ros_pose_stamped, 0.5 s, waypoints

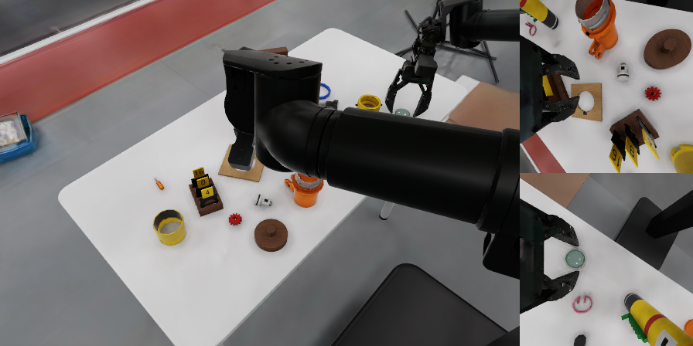R 385 -400 4, -13 23 -96, 85 52 1, 64. L 549 75 56, 14 -22 -97, 85 53 0, 45. Camera 73 535 789, 45 -44 -77, -70 -71 0
right_pose: {position: {x: 0.3851, y: -0.3995, z: 0.0043}, orientation: {x: -0.483, y: -0.866, z: -0.067, w: 0.114}}
right_gripper: {position: 0.0644}
left_pose: {position: {x: 0.5490, y: 0.0754, z: 0.0556}, orientation: {x: 0.482, y: 0.866, z: -0.063, w: 0.115}}
left_gripper: {position: 0.0446}

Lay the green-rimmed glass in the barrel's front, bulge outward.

right_pose: {position: {x: 0.3853, y: -0.4007, z: 0.0132}, orientation: {x: -0.480, y: -0.867, z: -0.066, w: 0.115}}
right_gripper: {position: 0.0599}
left_pose: {position: {x: 0.5486, y: 0.0746, z: 0.0562}, orientation: {x: 0.482, y: 0.866, z: -0.063, w: 0.116}}
left_gripper: {position: 0.0433}
